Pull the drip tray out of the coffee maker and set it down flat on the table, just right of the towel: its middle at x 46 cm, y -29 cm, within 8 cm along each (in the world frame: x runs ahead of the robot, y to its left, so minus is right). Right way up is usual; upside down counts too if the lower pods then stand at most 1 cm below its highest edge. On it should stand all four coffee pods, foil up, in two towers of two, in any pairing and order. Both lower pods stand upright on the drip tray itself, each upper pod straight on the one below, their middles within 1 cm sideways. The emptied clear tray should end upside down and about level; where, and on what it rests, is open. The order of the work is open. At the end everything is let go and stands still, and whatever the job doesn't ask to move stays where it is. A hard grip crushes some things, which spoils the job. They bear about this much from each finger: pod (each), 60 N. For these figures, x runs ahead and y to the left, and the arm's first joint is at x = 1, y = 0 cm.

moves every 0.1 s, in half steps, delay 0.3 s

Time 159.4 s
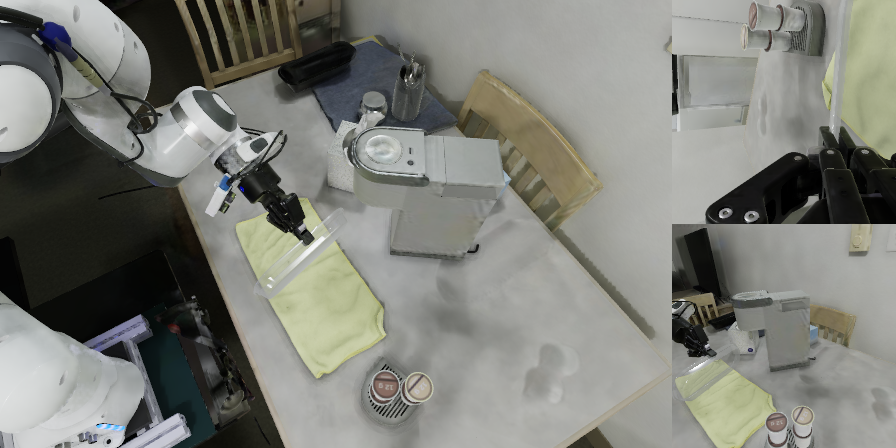C559 R486683346564542436463590523007e413560322

R519524486467520462493
R516528491470520463493
R511534495473520466493
R504544505480516477493
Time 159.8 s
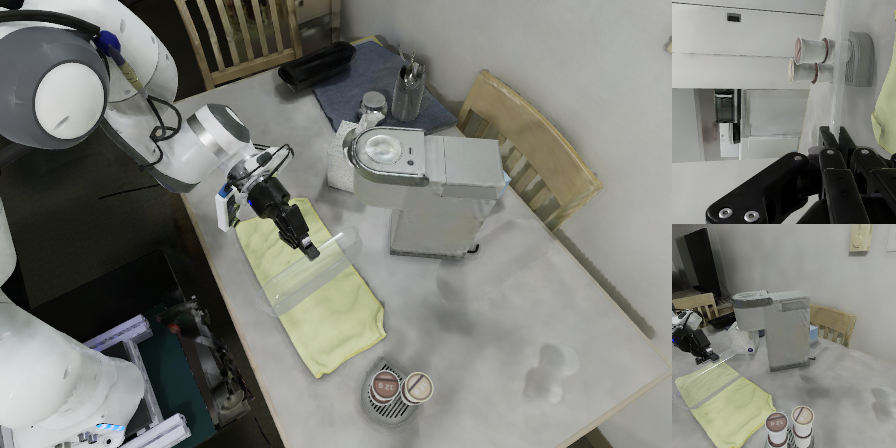C559 R489682337561518423484598510007e417569332

R498554515489510485493
R496560526495504491493
R493560531
R488556537
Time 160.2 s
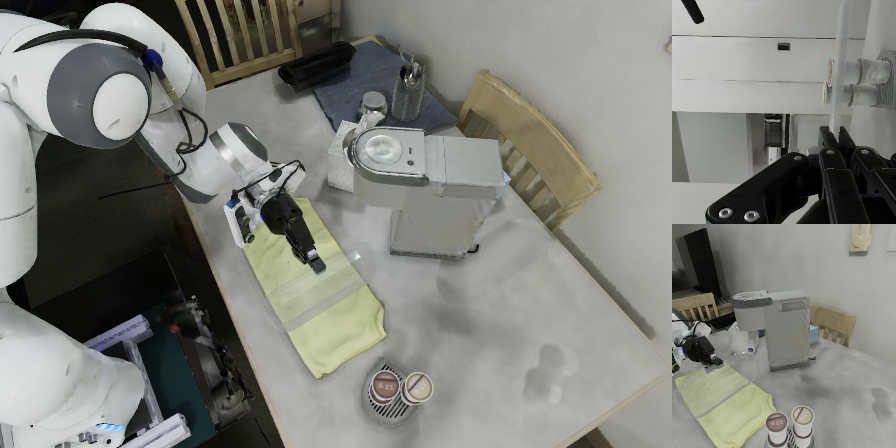C559 R491683331554497416500600497007e421580341

R483552541
R478546544
R477542547
R475540549
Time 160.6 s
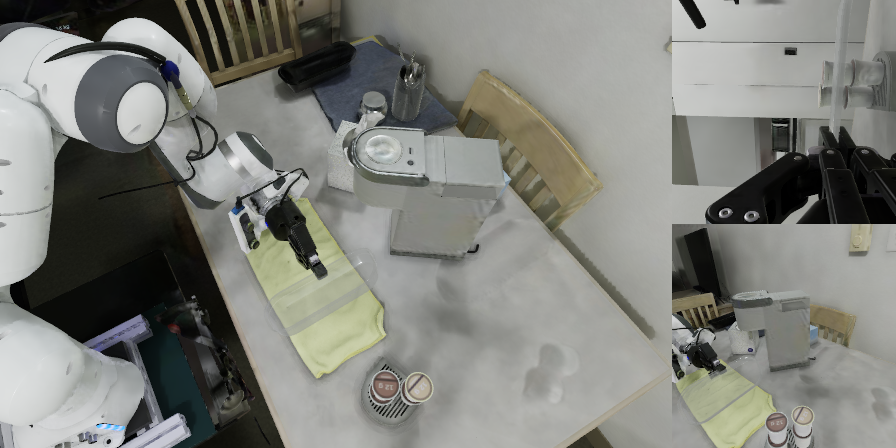C559 R492688332553494415503600495007e423586345

R473540550
R473542548
R472542546
R474542544
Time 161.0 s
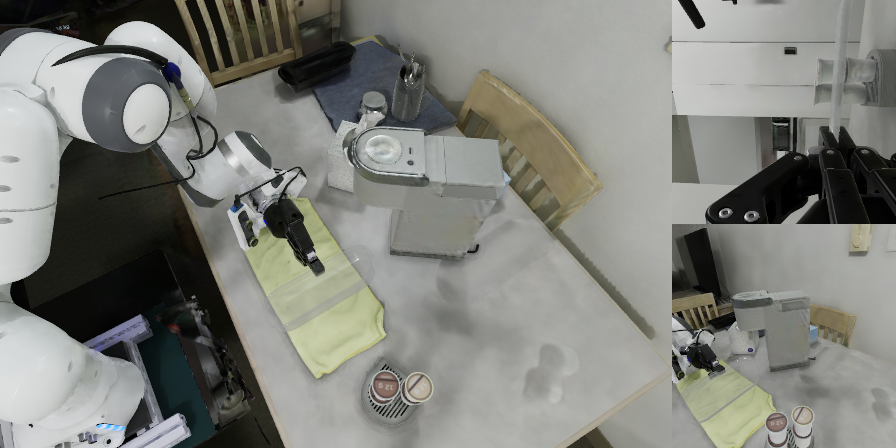C559 R490690335553494415503600495007e422589348

R476538537
R477538534
R479536534
R478536536
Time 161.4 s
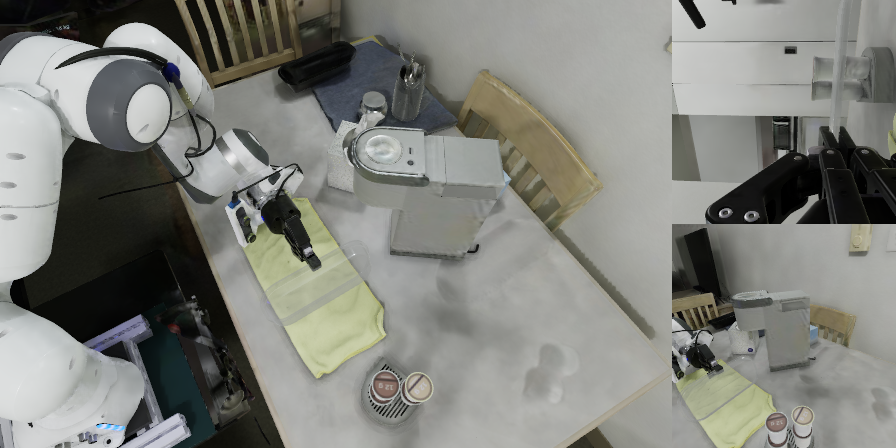C559 R488692338553493415504600495007e421592349

R474534539
R475532535
R478532530
R481532527
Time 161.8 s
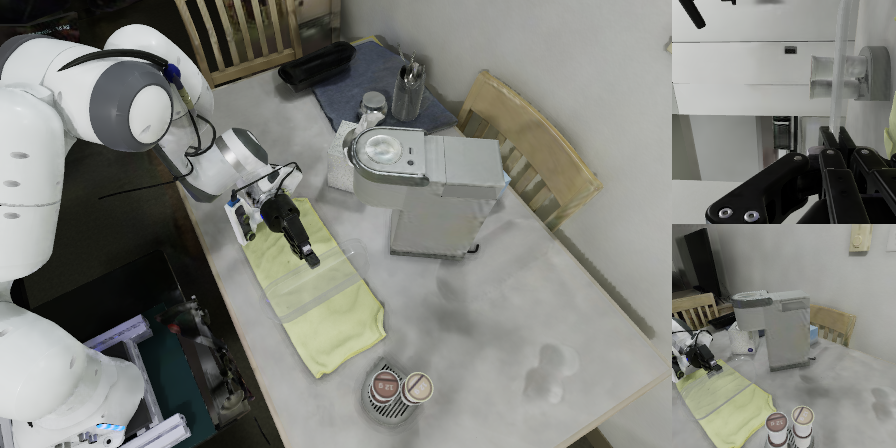C559 R488693340553493415504600495007e421593350

R482532524
R482530522
R485528519
R490522514
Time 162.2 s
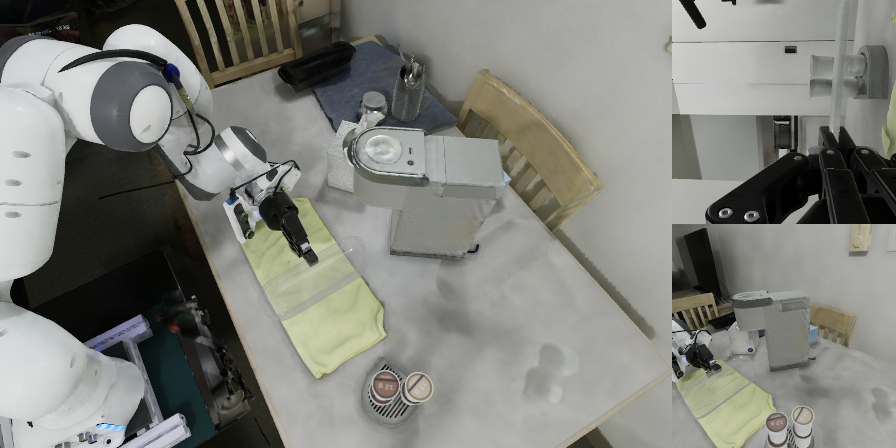C559 R487693341553493415504600495007e420594351

R496522507
R499520502506500505493
R500518500506500505493
R500518500506500505493
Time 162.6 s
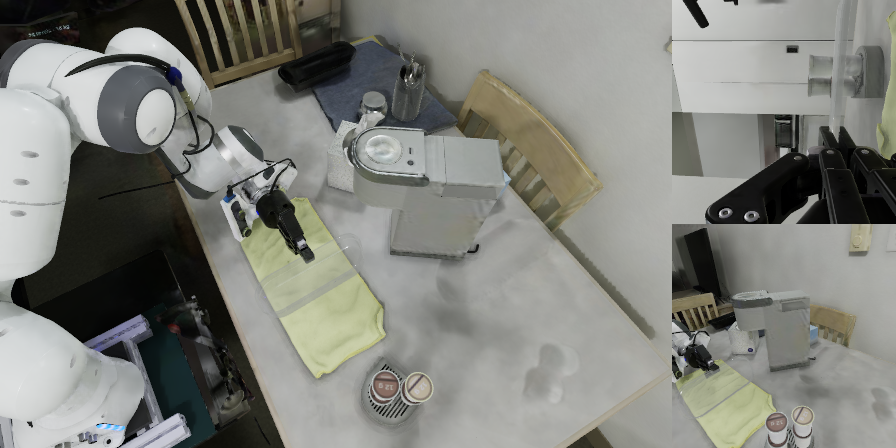C559 R485694344553492416505600493007e420596352

R502518499506500505493
R501516498506500505493
R501516498
R503516497
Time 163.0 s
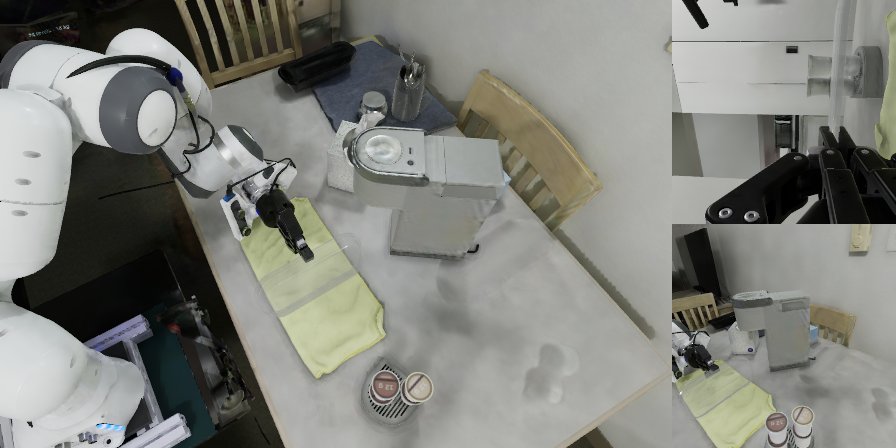C559 R485694344553492416504600494007e420596352

R503516497
R503516495
R503516495
R503516495
R503516495
R500510500503500503514
R497506503503500503506
R493508511503500503509
R493494512
